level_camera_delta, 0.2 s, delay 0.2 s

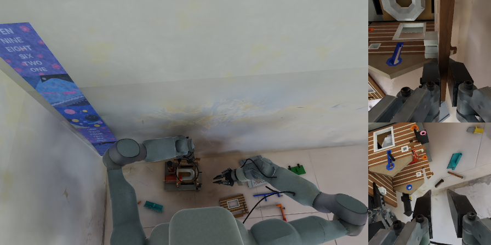R 157 1302 245, -71 70 -5, -10 -18 -98, 19. L 50 1400 388, 26 97 1, -3 -1 100, 8. Camera 1572, -1 91 41, 100 1 0

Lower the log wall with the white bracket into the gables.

R500500500500500500499 L500513498500500500492
